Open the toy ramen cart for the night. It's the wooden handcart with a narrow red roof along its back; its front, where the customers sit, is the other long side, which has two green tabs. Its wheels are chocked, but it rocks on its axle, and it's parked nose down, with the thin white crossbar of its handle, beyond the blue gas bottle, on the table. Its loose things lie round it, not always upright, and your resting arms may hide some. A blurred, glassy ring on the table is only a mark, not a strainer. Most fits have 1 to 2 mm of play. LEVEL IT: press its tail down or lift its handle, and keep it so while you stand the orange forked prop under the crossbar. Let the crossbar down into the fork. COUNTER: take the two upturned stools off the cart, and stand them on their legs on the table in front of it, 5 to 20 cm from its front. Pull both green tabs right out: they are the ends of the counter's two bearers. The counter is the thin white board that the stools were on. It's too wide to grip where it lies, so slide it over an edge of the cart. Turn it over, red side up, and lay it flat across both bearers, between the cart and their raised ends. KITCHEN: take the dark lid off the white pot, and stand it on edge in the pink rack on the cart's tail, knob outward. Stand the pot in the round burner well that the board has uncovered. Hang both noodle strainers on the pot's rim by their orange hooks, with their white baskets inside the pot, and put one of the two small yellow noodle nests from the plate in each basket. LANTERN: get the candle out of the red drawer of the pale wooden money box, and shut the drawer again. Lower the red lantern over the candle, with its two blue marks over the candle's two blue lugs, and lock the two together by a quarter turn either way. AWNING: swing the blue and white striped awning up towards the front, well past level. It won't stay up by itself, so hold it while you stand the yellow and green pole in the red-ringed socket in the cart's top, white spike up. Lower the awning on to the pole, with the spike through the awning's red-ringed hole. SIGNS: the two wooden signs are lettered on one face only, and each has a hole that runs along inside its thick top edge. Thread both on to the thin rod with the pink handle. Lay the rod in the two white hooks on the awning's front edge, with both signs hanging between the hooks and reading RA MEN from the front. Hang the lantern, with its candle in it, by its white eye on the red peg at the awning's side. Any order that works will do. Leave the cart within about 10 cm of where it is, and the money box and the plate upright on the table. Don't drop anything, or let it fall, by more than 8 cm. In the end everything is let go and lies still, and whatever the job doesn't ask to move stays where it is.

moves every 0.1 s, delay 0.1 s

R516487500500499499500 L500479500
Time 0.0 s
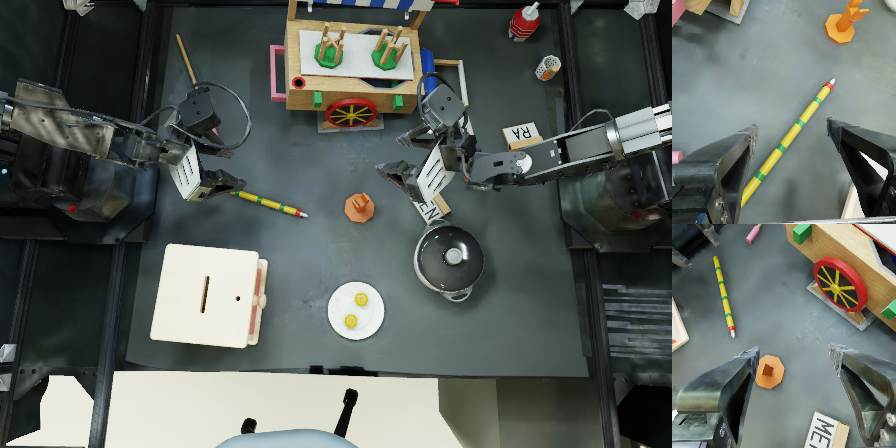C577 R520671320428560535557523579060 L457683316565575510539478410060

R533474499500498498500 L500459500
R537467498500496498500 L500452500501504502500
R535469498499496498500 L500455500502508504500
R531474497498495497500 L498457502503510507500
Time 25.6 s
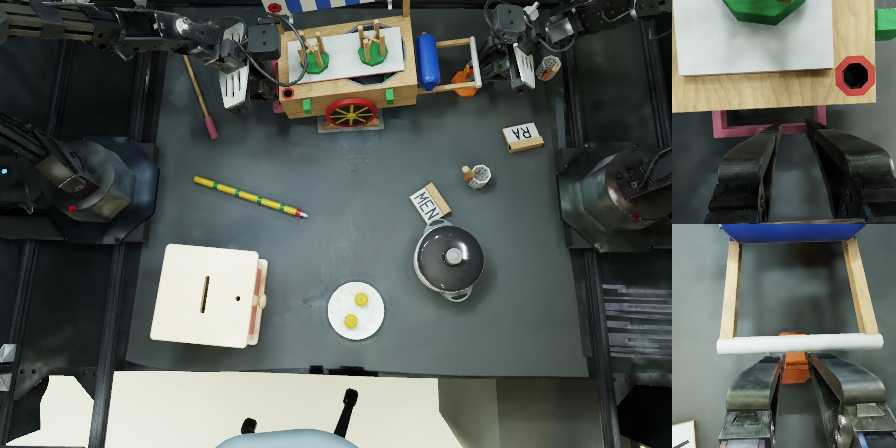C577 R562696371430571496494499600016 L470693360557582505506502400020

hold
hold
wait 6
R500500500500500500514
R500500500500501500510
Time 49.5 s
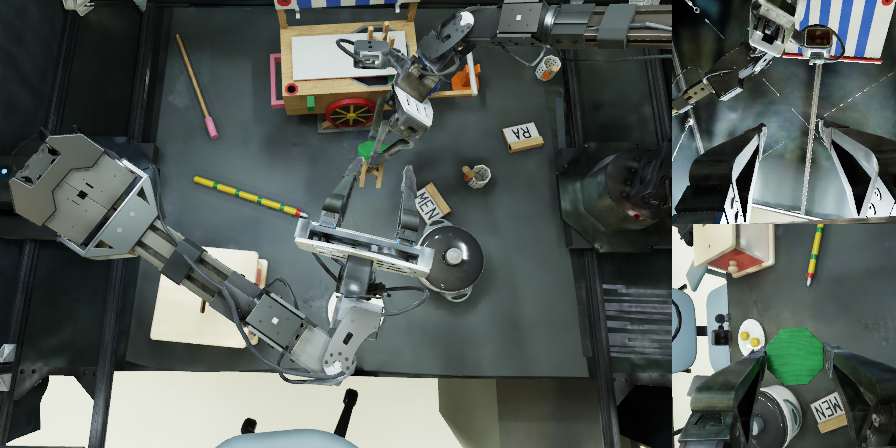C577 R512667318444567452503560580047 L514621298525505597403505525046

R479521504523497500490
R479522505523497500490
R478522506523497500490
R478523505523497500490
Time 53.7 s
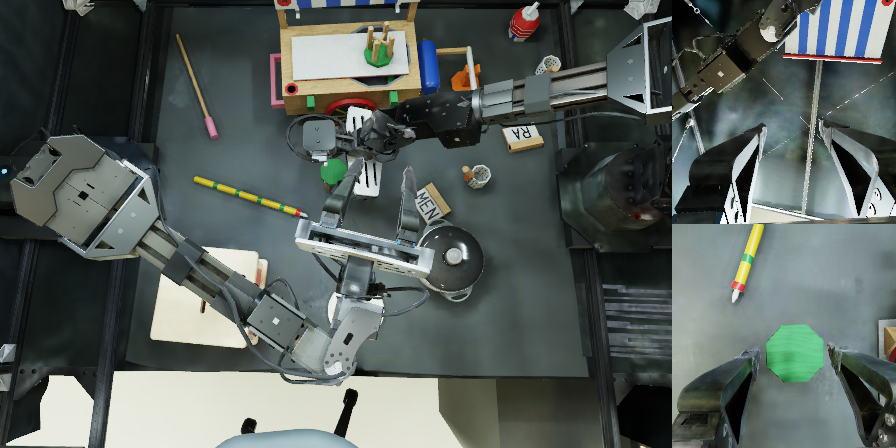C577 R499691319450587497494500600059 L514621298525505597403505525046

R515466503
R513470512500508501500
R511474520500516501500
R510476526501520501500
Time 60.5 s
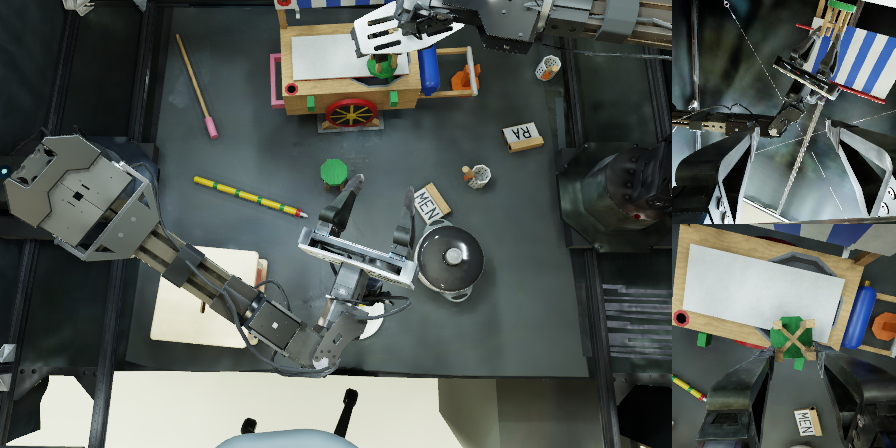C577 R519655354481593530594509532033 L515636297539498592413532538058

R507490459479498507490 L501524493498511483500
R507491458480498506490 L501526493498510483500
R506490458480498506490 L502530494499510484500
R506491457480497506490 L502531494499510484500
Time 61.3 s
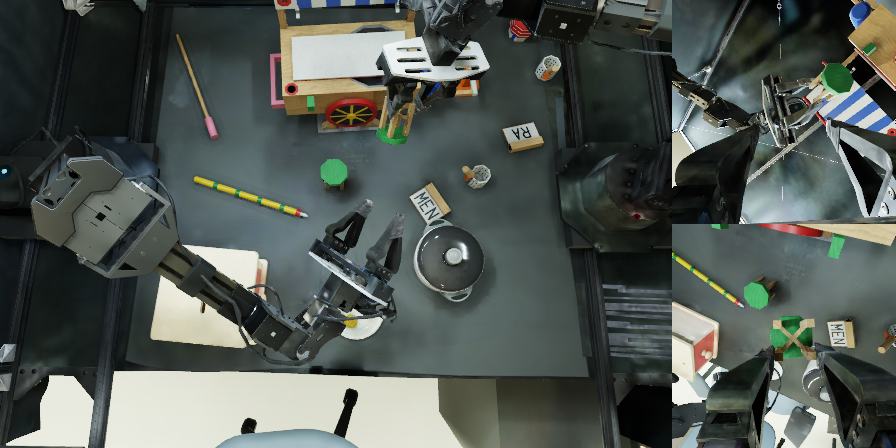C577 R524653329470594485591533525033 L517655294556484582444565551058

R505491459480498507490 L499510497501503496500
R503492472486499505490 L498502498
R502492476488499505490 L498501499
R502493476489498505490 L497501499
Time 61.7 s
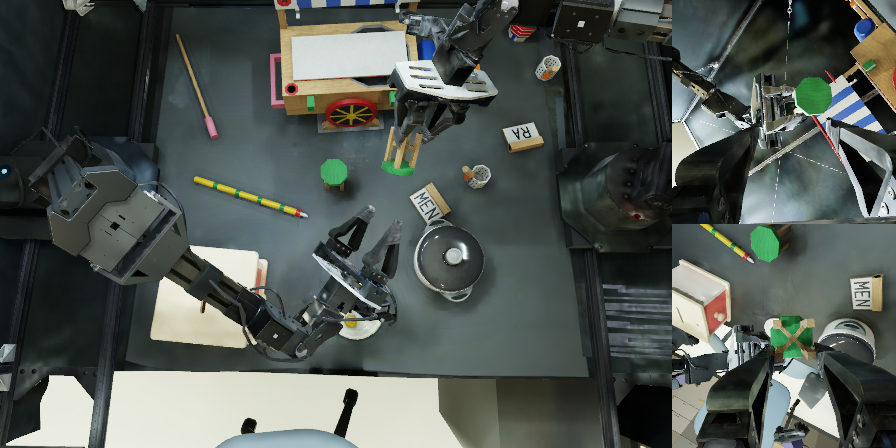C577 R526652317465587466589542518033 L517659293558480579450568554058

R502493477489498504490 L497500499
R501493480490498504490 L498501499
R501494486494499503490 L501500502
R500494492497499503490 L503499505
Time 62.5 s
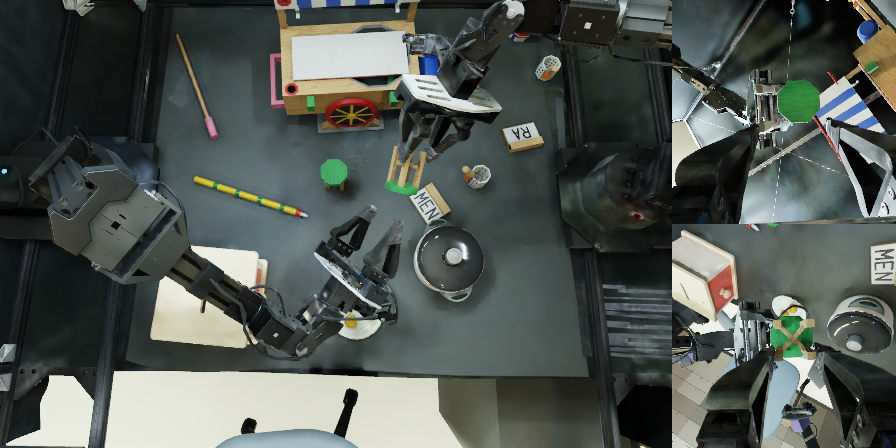C577 R527652311462581456587547513033 L518659294559480578451568555058

R499495496 L505498510
R499497497 L503498507
R500498497 L502497505
R499498498 L501497504
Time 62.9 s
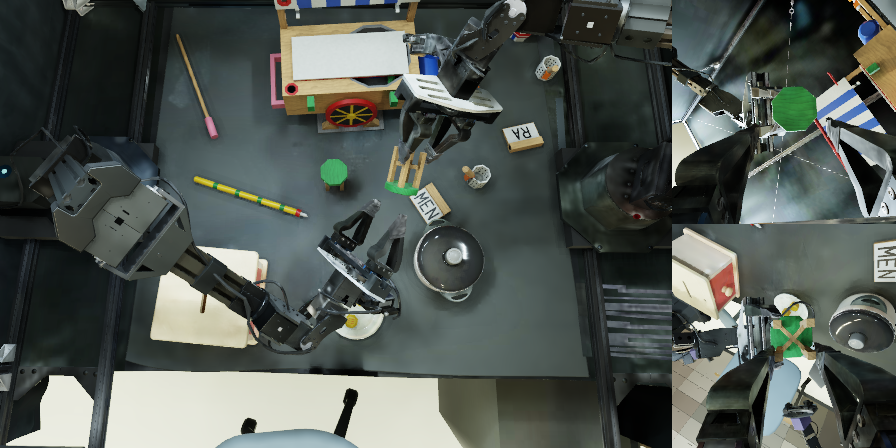C577 R526651310462581455587548513033 L519659295559480578451568555058

L501497504
L501498505
L500498503
L500497501
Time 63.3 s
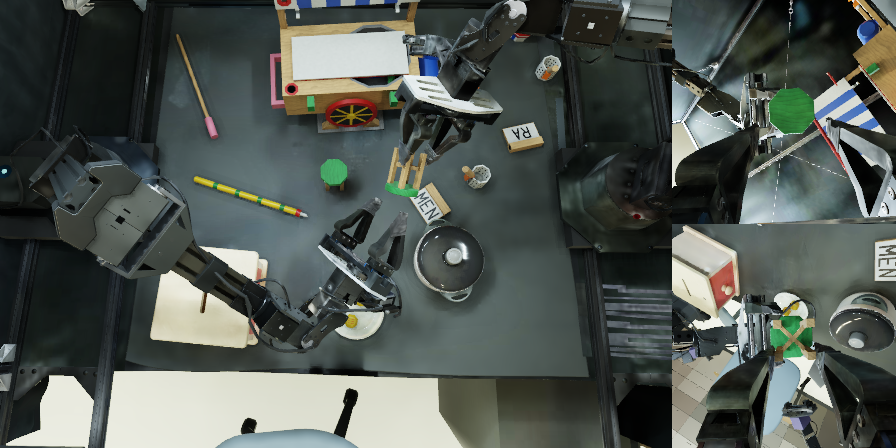C577 R527651310462581455587548513033 L519659296558480579450568554058

L500497500
L500497500
hold
hold
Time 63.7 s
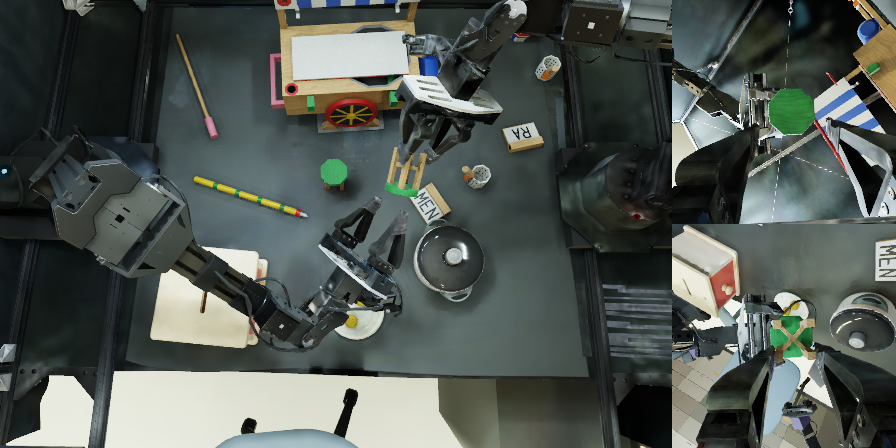C577 R526651310462581455586548513033 L519658297558480579450568554058

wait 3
L503500505
L506498510
L508497513501500500500
L508497513
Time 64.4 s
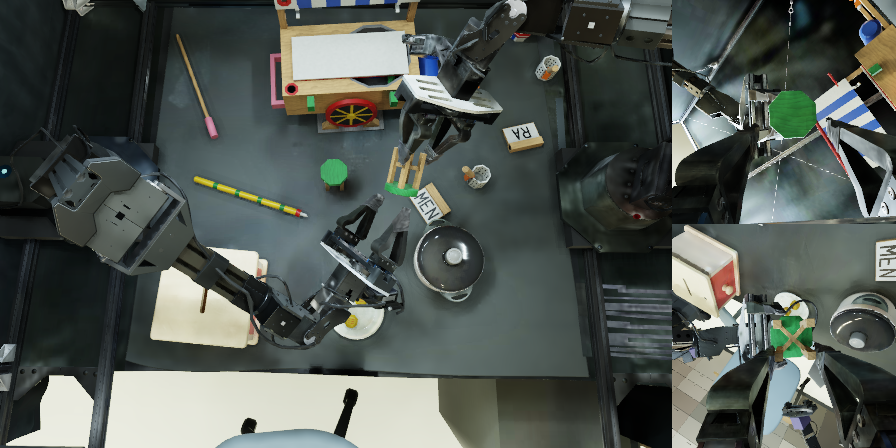C577 R526651310462581455586549513033 L521658299558480579450568554058

L506498510
L504498505
L504498504
L504498504501501499500
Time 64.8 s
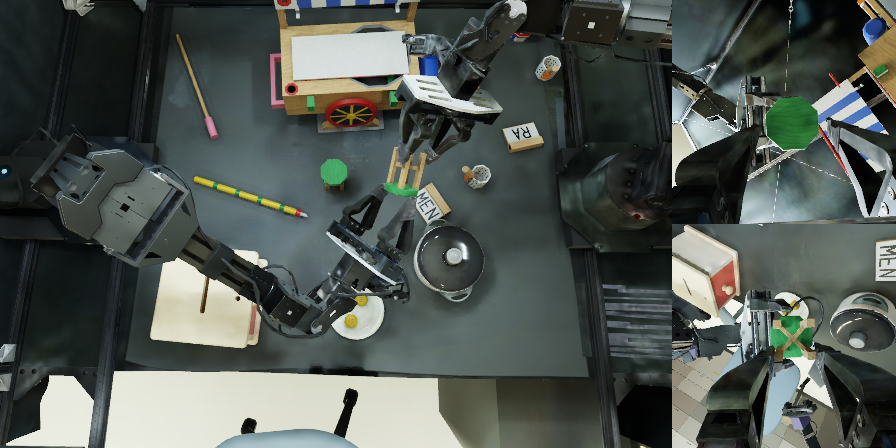C577 R526651310462581455586549513033 L523657301558479579450568554058

L505498507
L505498508
L503499505
L502499502
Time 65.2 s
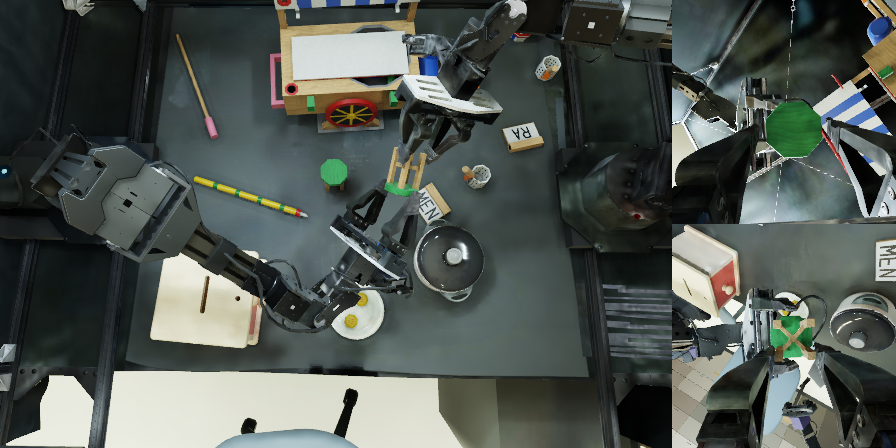C577 R526651310462581455586549513033 L524657303558478578451567555058

hold
hold
hold
L500500499500500499478
L500500500500500499478
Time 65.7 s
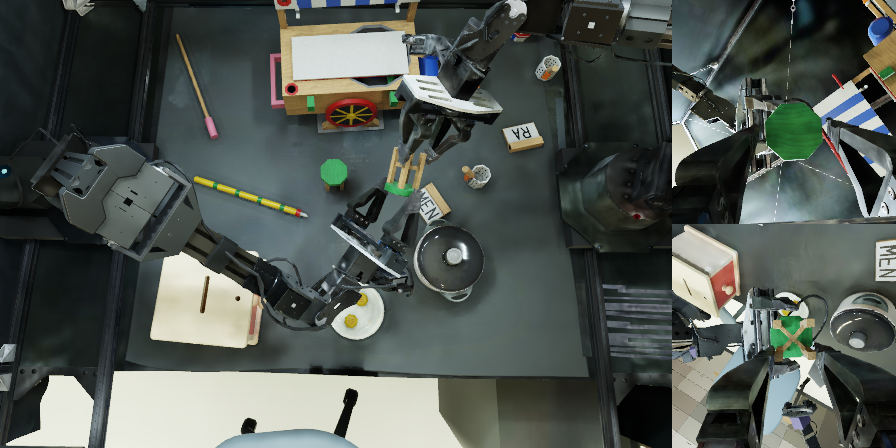C577 R526651310462581455586549514033 L524656304558478578451567555049

L500500500500500499488
L500500500500500499490
L500500500500500499490
L500500500500500499490
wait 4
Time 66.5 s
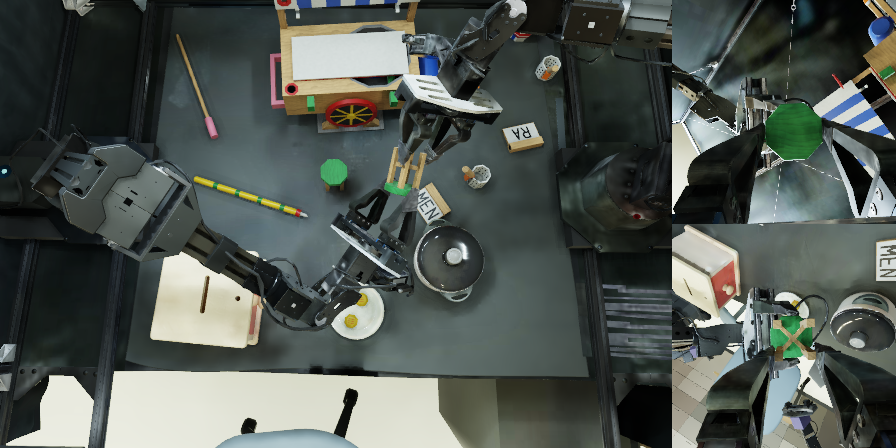C577 R526650310462581455586549513033 L524656304558478578451567555047

R500500500500500500514
R501501500500500500514
R500500500500500500510
R501501500 L501503500
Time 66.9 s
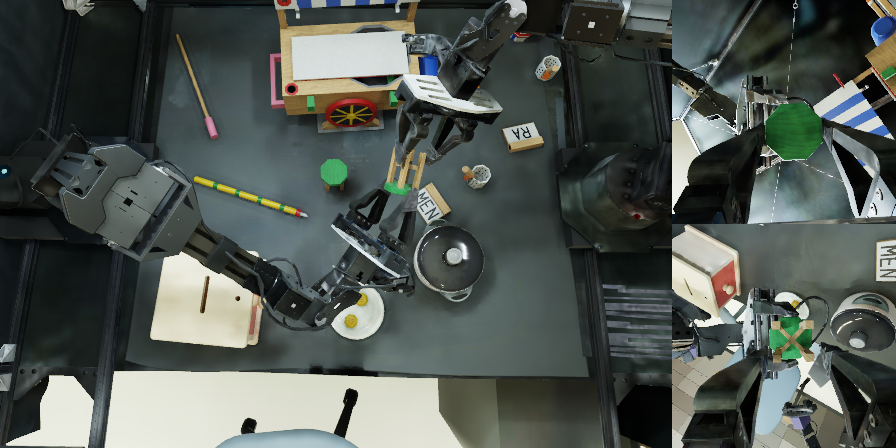C577 R526650310462581455586549514046 L524656304558477578452568555047

L501503500
L500502500
hold
hold
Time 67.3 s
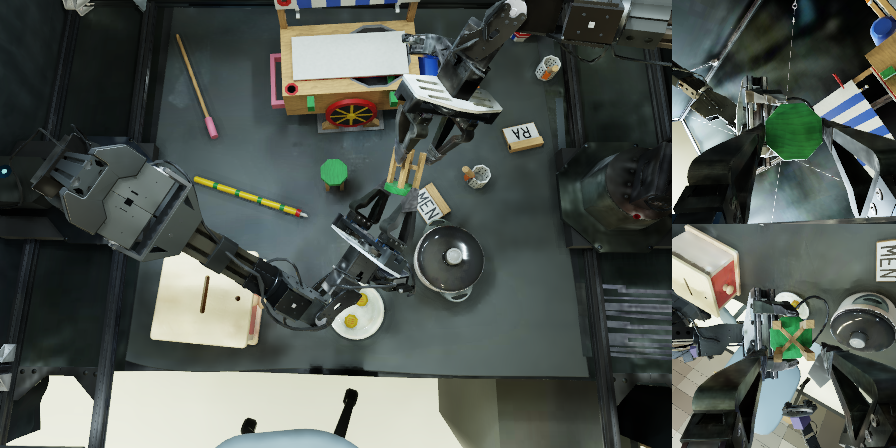C577 R526650310462581455586549514046 L524656304558478578452568555047

hold
hold
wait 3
R505490506
R509479512
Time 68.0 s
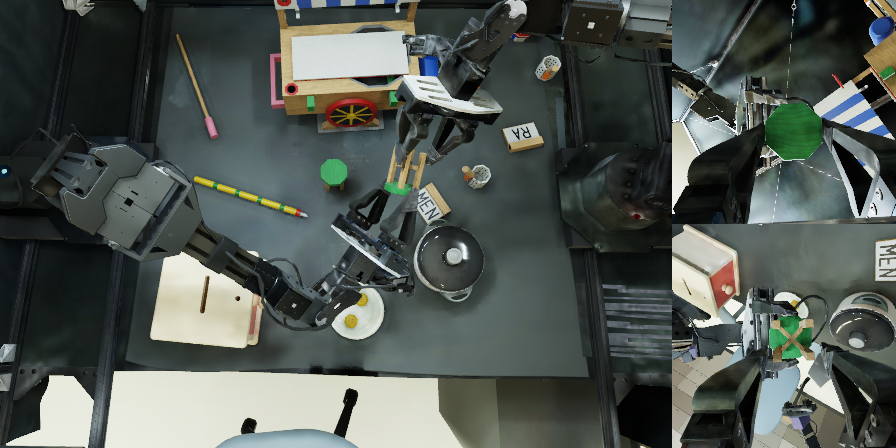C577 R527650309462581455587548514046 L524656304558478578451568555047

R512471517
R512468520
R518467514 L500503502495499499490
R524466508 L499505503490497497490
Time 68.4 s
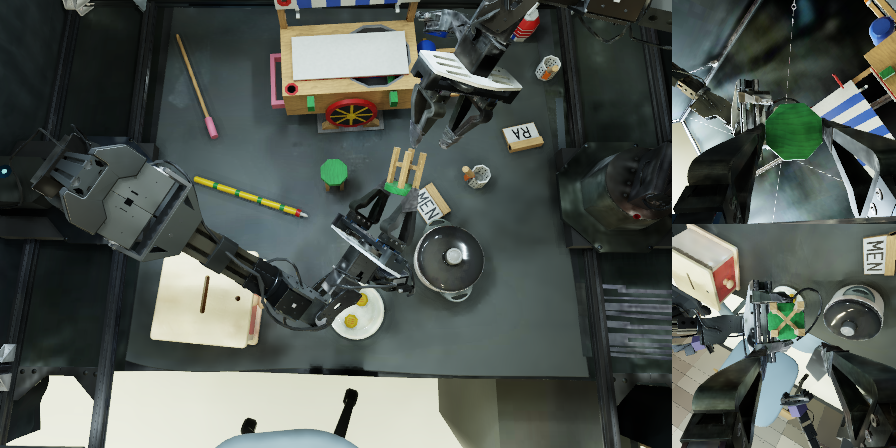C577 R532641315463581454587548514046 L524657304558479579451568554047

R526467504 L499506504486497496490
R526468503 L499506504485497495490
R527468502 L499504504484497495490
R526469502 L500501503485497494490
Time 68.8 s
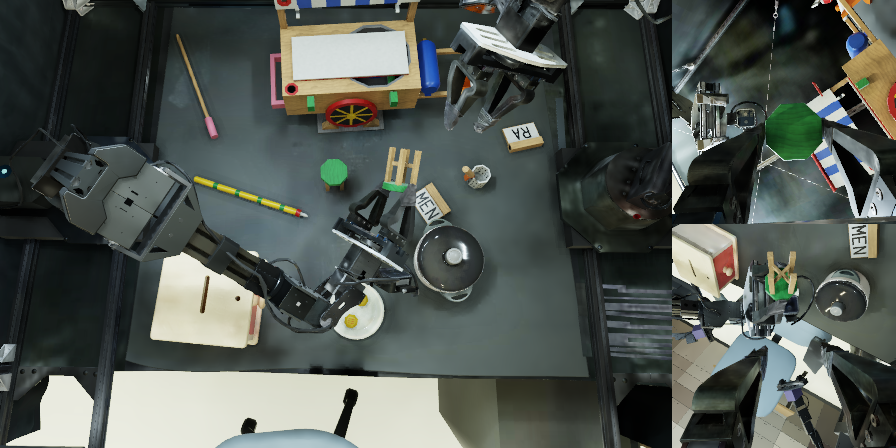C577 R541632315462580454586549514046 L524661306554489583450576542047

R516480502 L500500504482496493490
R506490503 L499502506479495492490
R500496502 L499502508478494492490
R498497503 L499502508477494492490
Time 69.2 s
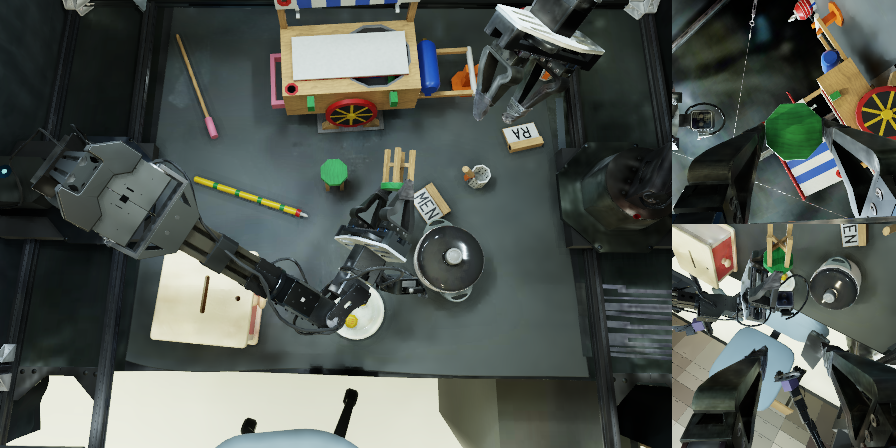C577 R547626315462580454586549514046 L523664307550504587453585523047

R498497503 L499502508477494492490
R498497503 L500502507477495491490
R499499502 L500503507477495491490
R499500502 L500503506477494492490
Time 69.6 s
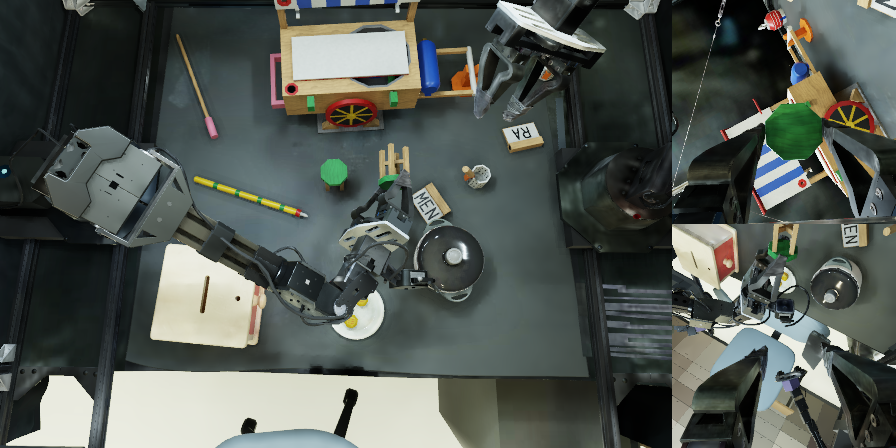C577 R547625315461580455586549514046 L522669310544526586459591494047

L500502507477494492490
L500503506477494491490
L500502507478494491490
L500504507478494492490
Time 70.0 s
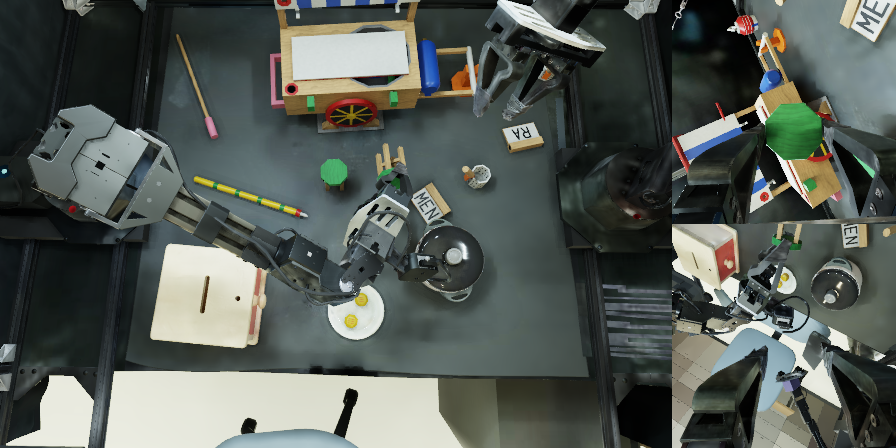C577 R546625315461580455586549514046 L522672312541543580465589470047

L499505506478494493490
L498506506478495493490
L498507507478495493490
L498507506477494493490
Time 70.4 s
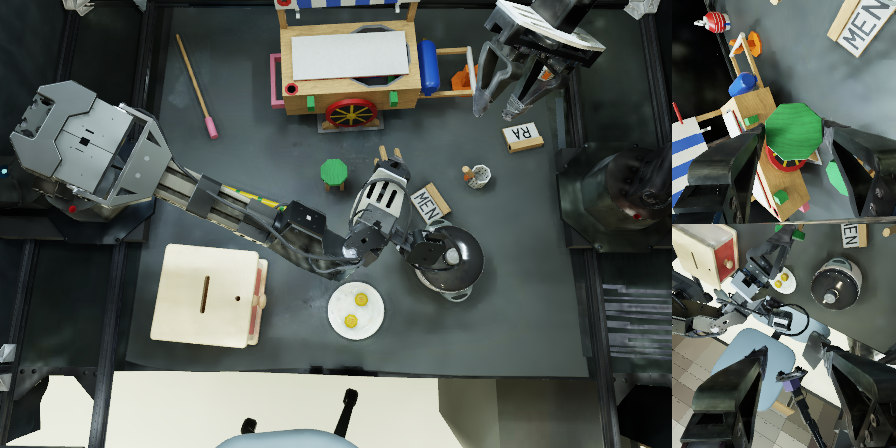C577 R546626315462580455586549514046 L522675314539562568475579443047

L498506506477494493490
L498507506478494493490
L498507505478494493490
L499507505478494493490
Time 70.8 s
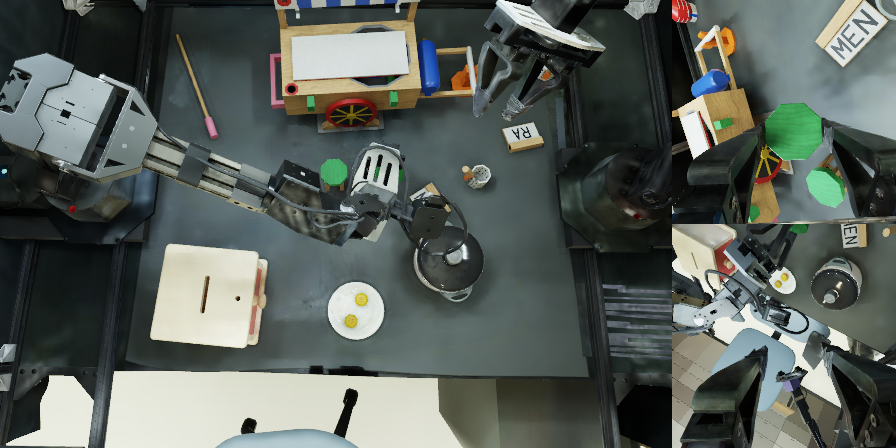C577 R546626315462580455586549514046 L521679317539575553484562423047

L499506504478494493490
L499506505477494493490
L499506504477495493490
L499506505478495493490
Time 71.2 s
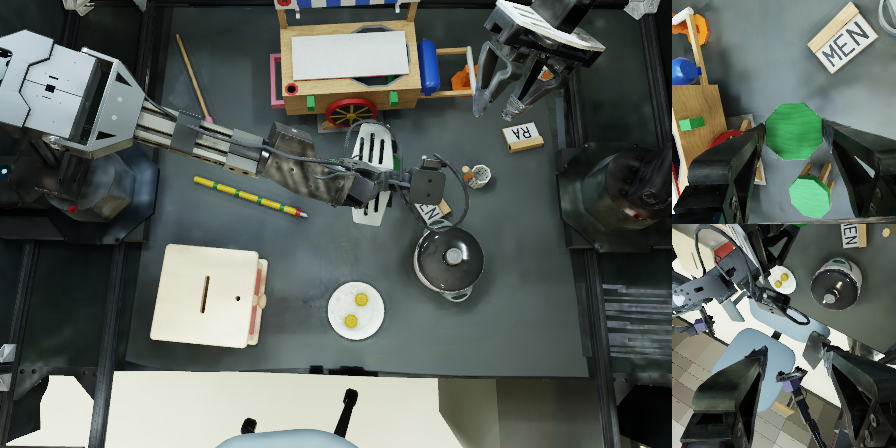C577 R546626315462580455586549514046 L521682318541583537493543410047

L499506504478495493490
L500506503478495493490
L500505503478495492490
L501505504478494492490
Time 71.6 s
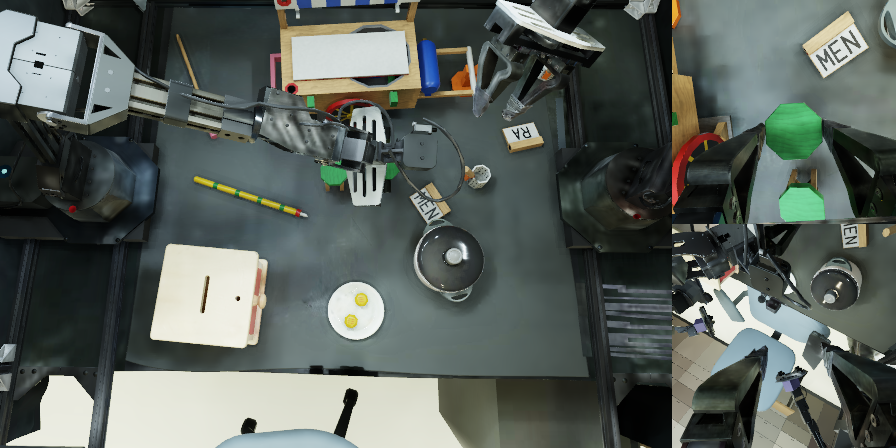C577 R546626315462580455586549514046 L520686320545588514502515401047

L500507503485495494490
L500508501493497497490
L501508497498500498490
L501509496
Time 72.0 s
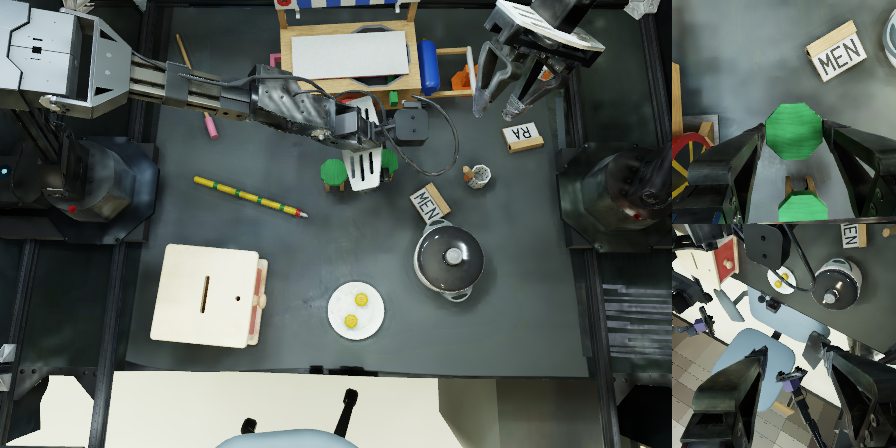C577 R546626315462580455586549514046 L520688322549587506507503400047

L500509496
L500511497
L499512497
L499513497
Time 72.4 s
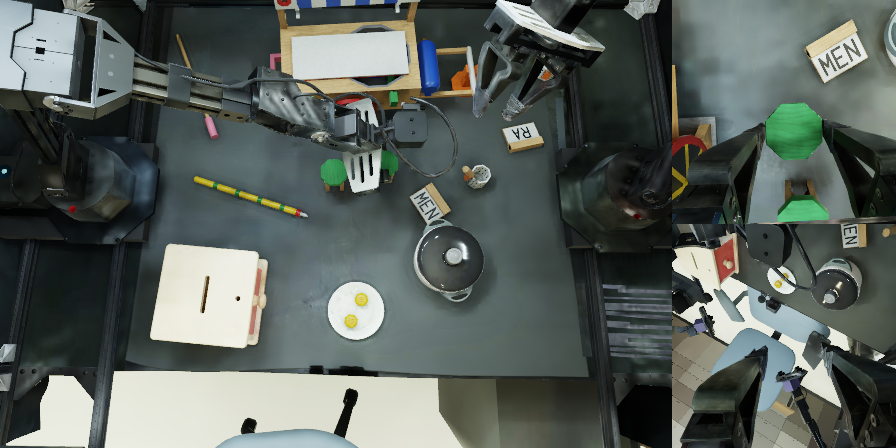C577 R546626315462580455586549514046 L521690322549587506507503400047

L500511497
L500508497
L499506497
L499505497
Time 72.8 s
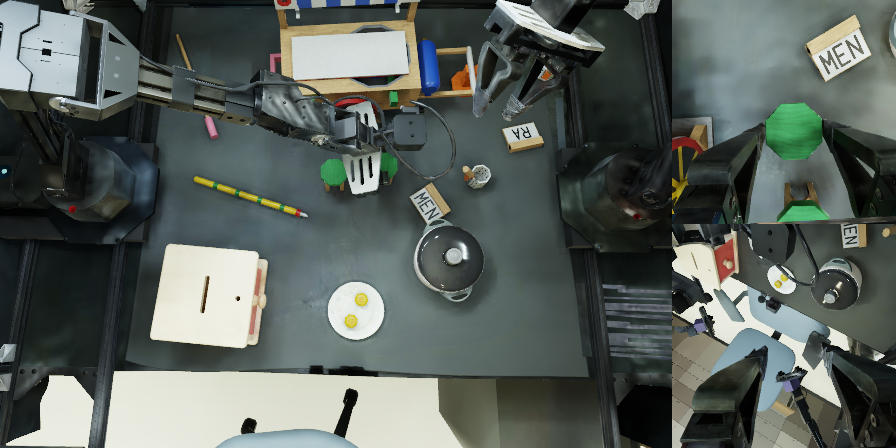C577 R546626315462580455586549514046 L521692322549587506506503400047

L499505497
L500504497
L500503497
L500502497
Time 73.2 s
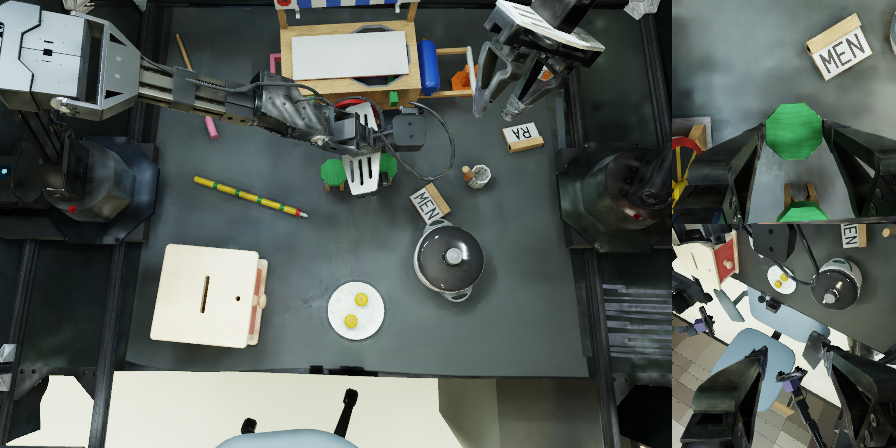C577 R546626315462580455586549514046 L521693322549587506506503400047

L500501498
hold
hold
hold
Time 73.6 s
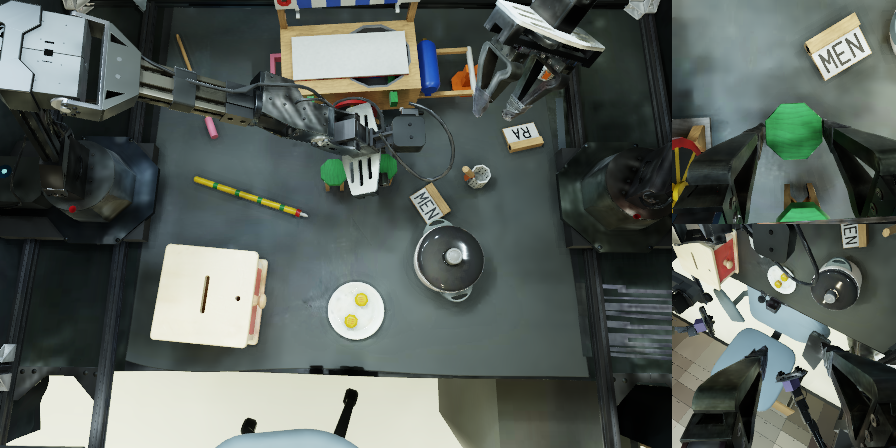C577 R546626315462580455586549514046 L521693322549587505506503400047

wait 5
L500501499499500500514
L500500499499500500513
L500500500500500500509
L500498501
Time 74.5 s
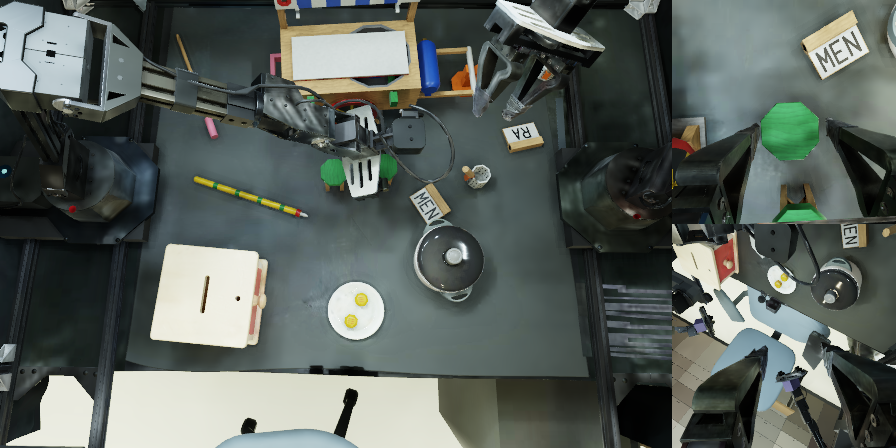C577 R546626315462580455586549514046 L521694321549587504506502400058

L500498503
L499499502
L500498501
L500498501
L500498501
L500498501
L500498501
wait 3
R499500500500500500484 L495489500
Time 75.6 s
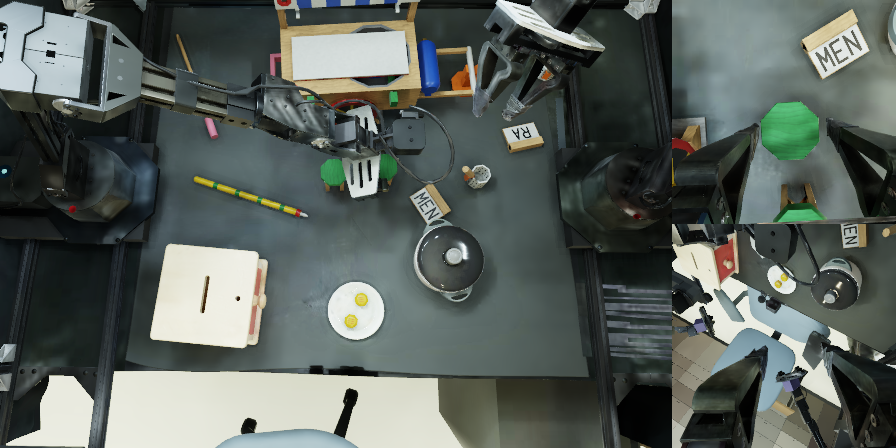C577 R546626315462580455586549514046 L520694321549587505505503400059

R500500499500500500484 L489479499
R500500500500500500491 L486472499
L485472498
L495477509505503495500
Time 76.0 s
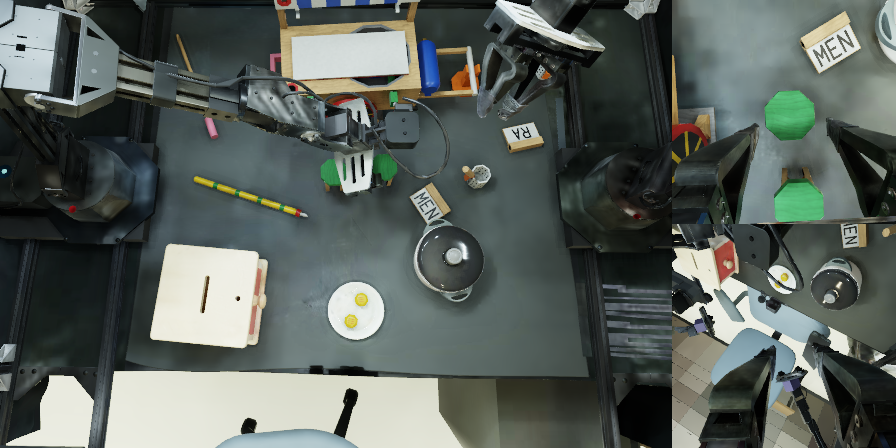C577 R546626315462580455586549514031 L516685321549587505506503400059

L505481518509506491500
L511483524513509488500
L512483528514509488500
L511482527514510488500
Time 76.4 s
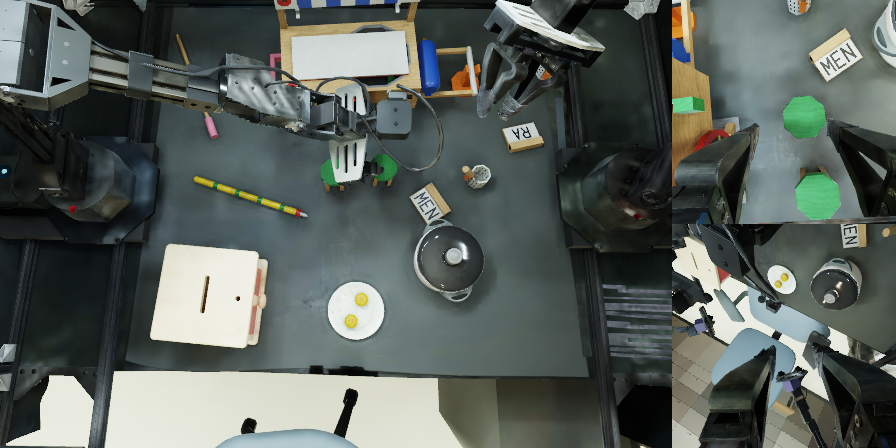C577 R546626315462580455586549514031 L519679327560579510498515401059

L511482525514510488500
R498504503502492501500 L510482524515510488500
R496507506504484503500 L509481523515510488500
R495509507505480504500 L508481522515509489500
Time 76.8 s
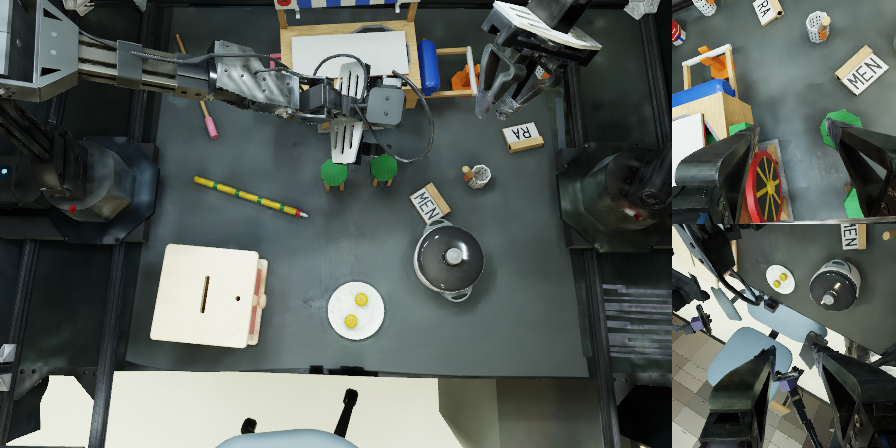C577 R546627316464581454585549519031 L522673334571569514490530405059

R495509509505479503500 L506481523515508489500
R494509509506479503500 L505480523517509489500
R495510509506479503500 L504480524519509489500
R495510508506479503500 L503480524520508489500
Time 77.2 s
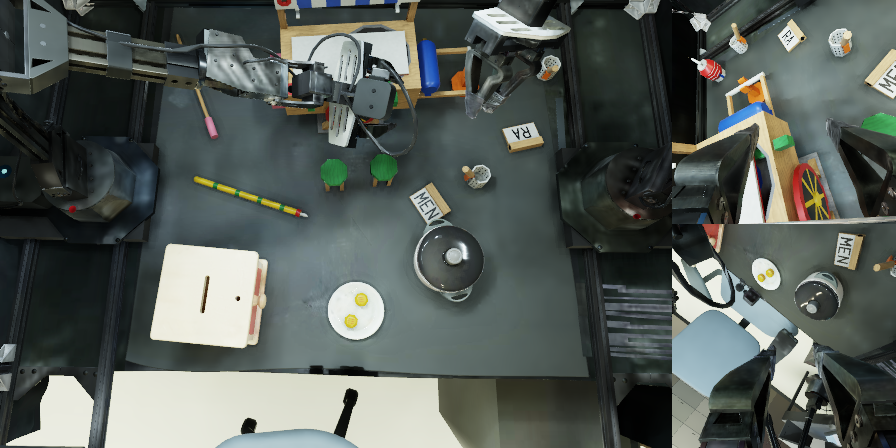C577 R543631319474583451573550546031 L524665342583553517483552417059

R495509507505478503500 L502480524519505489500
R495509505505477504500 L500480524516503489500
R495509505505477504500 L499480523516503489500
R494508505506478504500 L497480523518504490500
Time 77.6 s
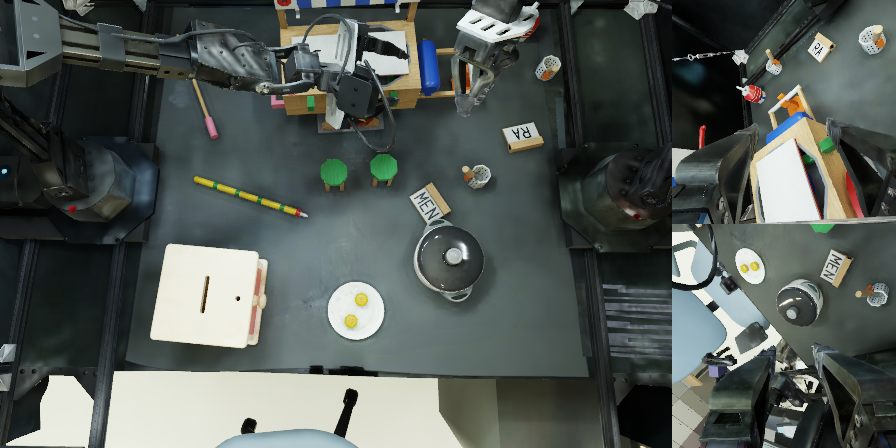C577 R541635323484585450555550567031 L525658350590537521485573433059

R495508505506478503500 L496480521520504491500
R495508505506477503500 L494481518520505491500
R495508505506477503500 L494482517519505491500
R495508506506477504500 L491483516519505492500
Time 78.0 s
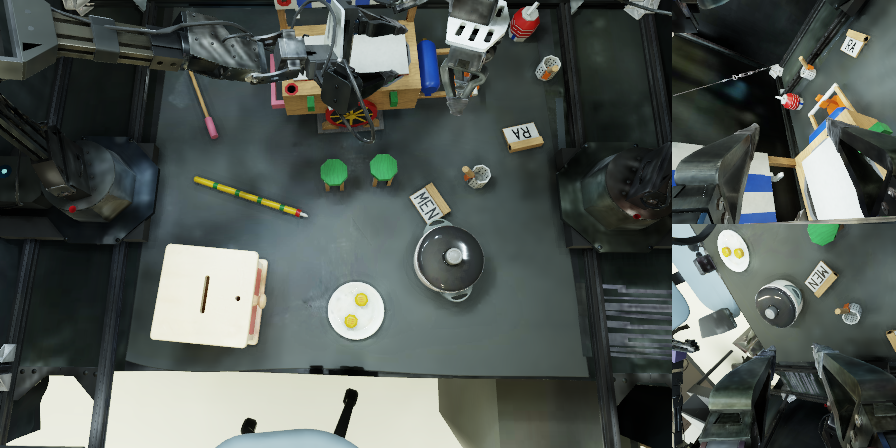C577 R539639325494588453533546582031 L523651356595521522491588454059

R495508506506478504500 L490484514520505492500
R495508506506478504500 L488484512520505492500
R495508506506478503500 L487485511519505492500
R495507506506477503500 L484487509519505492500
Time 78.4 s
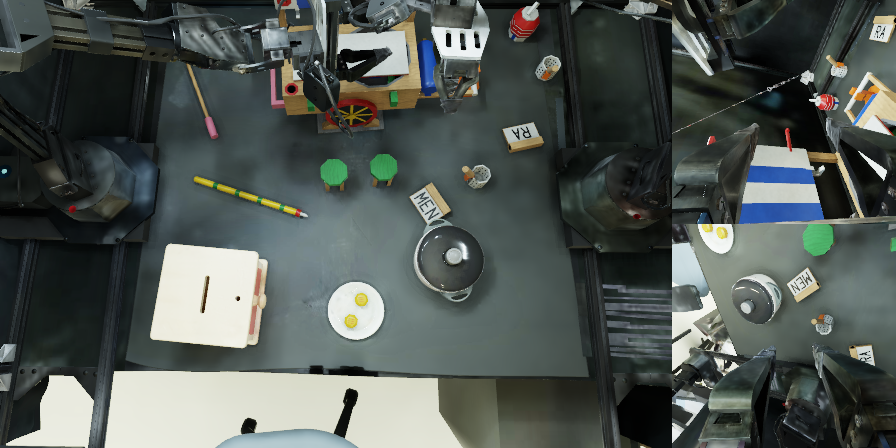C577 R537643328502591459508541591031 L520644360598507518497597478059

R495508505506477504500 L482489508520505492500
R494507506506478504500 L479491506519505492500
R494507506506478504500 L476492505519505492500
R494507506506478504500 L471495504519504493500
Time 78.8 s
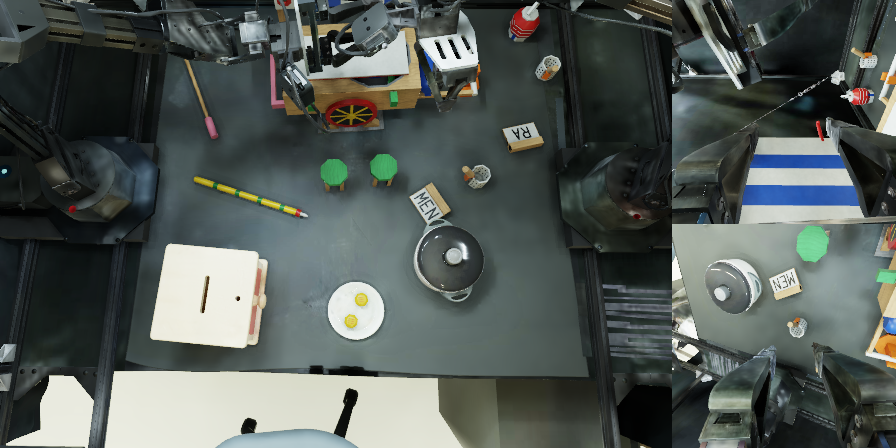C577 R535647331508594467481534592031 L513640362599493511507600503059

R494506506506478504500 L467498503519504493500
R495505505505479503500 L463502502517503493500
R495505505505481503500 L460506501515503494500
R496504503504485503500 L464508501512502495500
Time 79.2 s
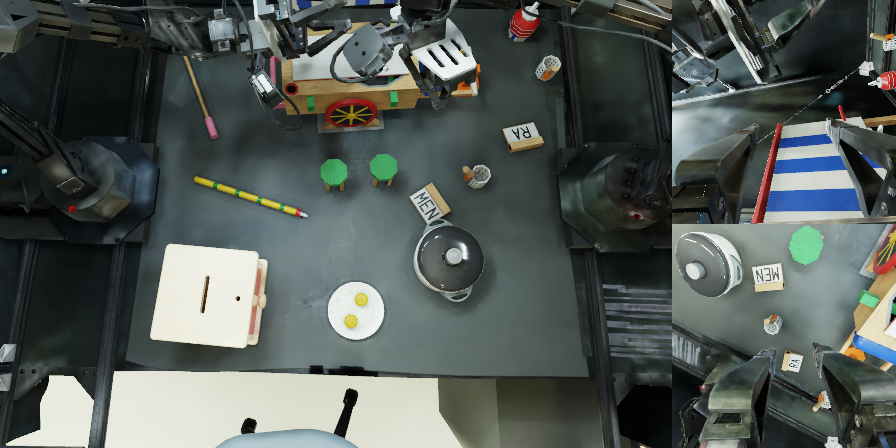C577 R533651333513596475457528586031 L501638362598482502517595525059

R496503503504486503500 L464512501508500496500
R496502503504486503500 L463517501505499498500
R496503503504485503500 L462521502503498499500
R497500501503490502500 L474517503
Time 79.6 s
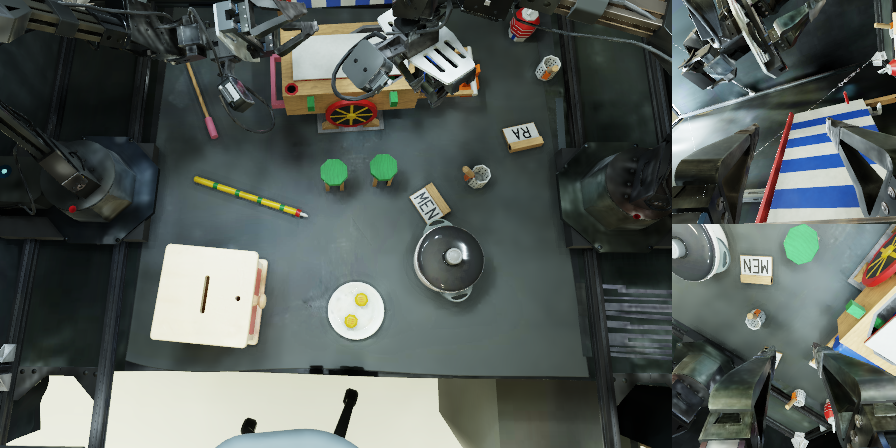C577 R532653335514597481442523578031 L488641361597477500521591536059

R497501501503490502500 L476520503498498501500
R497501502504487503500 L473528502496497502500
R496503503504485503500 L467532504495495503500
R498502501503490502500 L476524505495496502500
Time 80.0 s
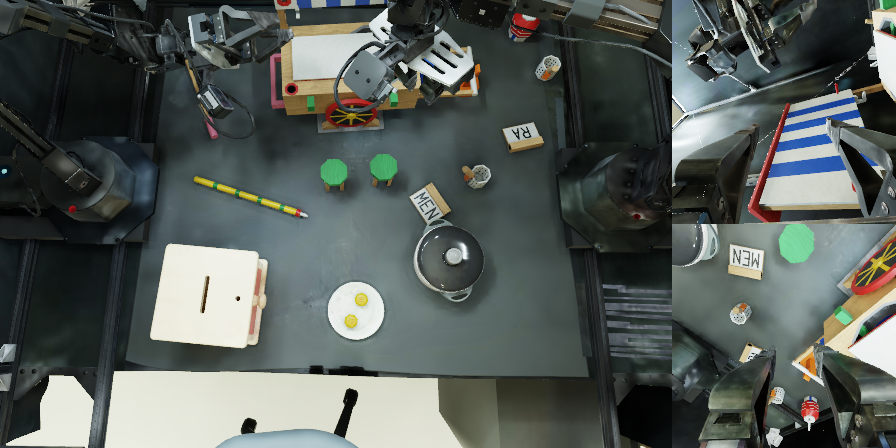C577 R531654337513598487431518570031 L478647361597478502520591536059

R499503501503490501500 L478527504492495503500
R499505501503487501500 L476533502489494505500
R499506502504485502500 L471538503487493506500
R500503500502490501500 L480528503490495504500
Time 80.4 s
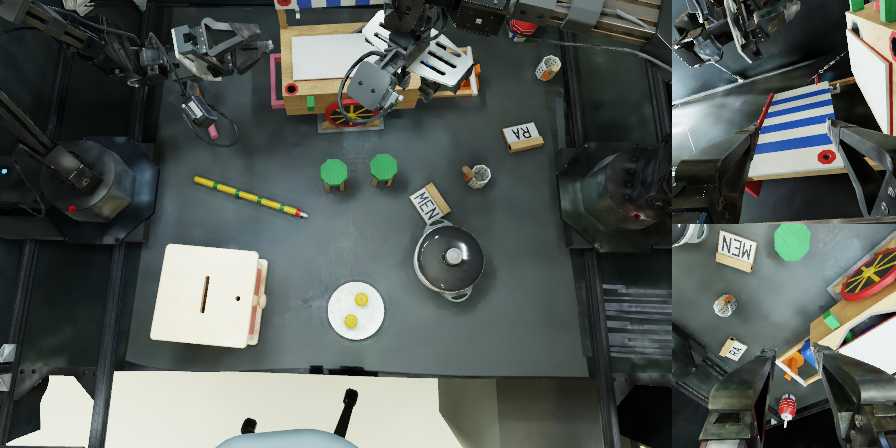C577 R529656339512599492422514560031 L470655362598482510514595529059

R500503501503489501500 L482530503489494504500
R499504503504486502500 L480536502486493505500
R499504502504486502500 L479535503485493506500
R498505502504485502500 L478537502484493506500
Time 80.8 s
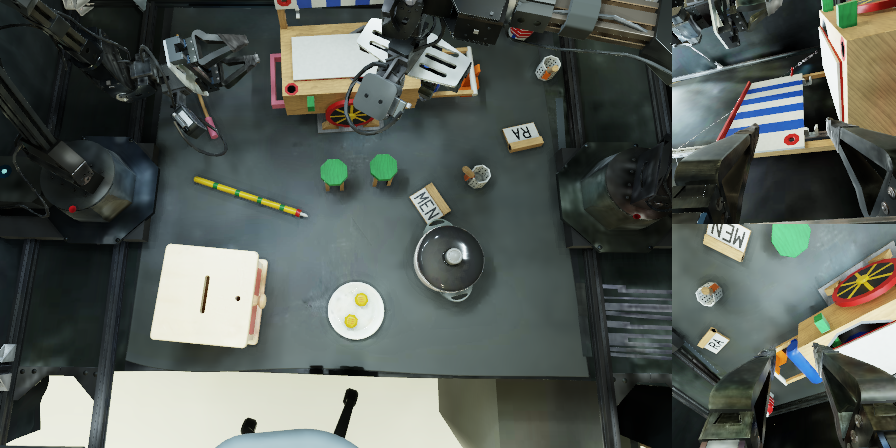C577 R528658340511599497415511551031 L465662363598487517509597520059

R498505503505483502500 L479539501483493507500
R499503503504486502500 L482534500485494506500
R498503503505484503500 L489522498490496504500
R497504505505481503500 L494513497494498502500
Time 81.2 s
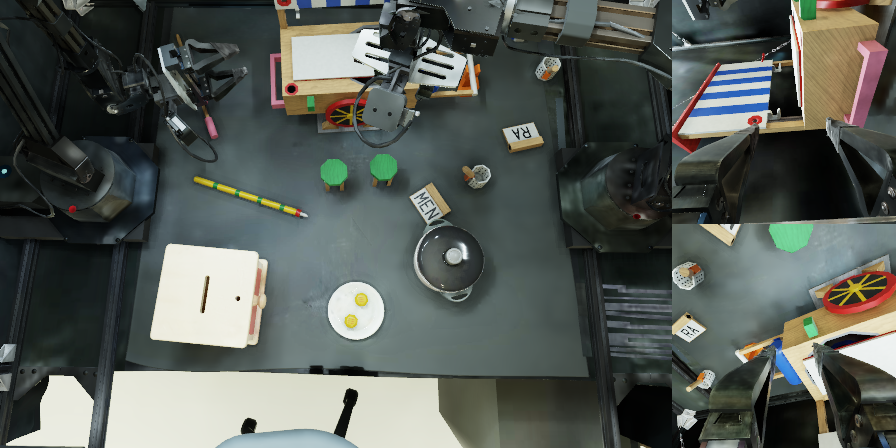C577 R527662342509600503406507535031 L459672364597496525503600507059

R496504505506478504500 L497509496495499501500
R496503506506478505500 L497508497496499501500
R496501505506479505500 L498507497496499501500
R497500505506482504500 L498507497496499501500
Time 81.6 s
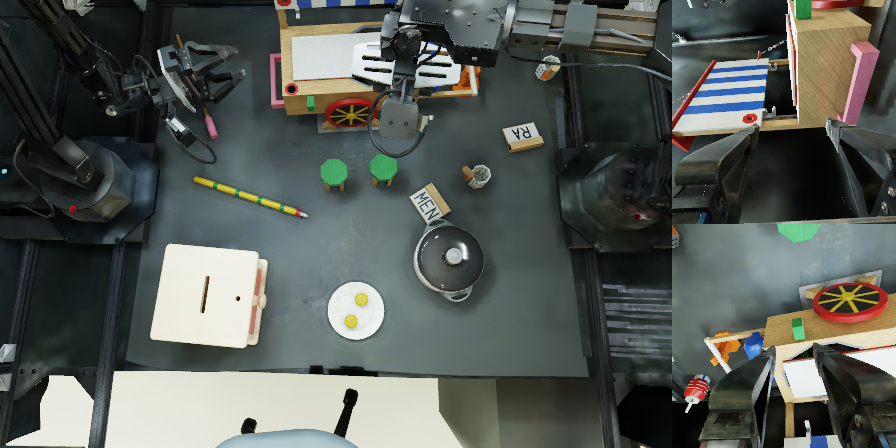C577 R525666345503599511400502507031 L458673364596497526502600505059

R498499503505485503500 L498505498
R500500501503491503500 L499503498
R502500499502496502500 L500502499
R502501499
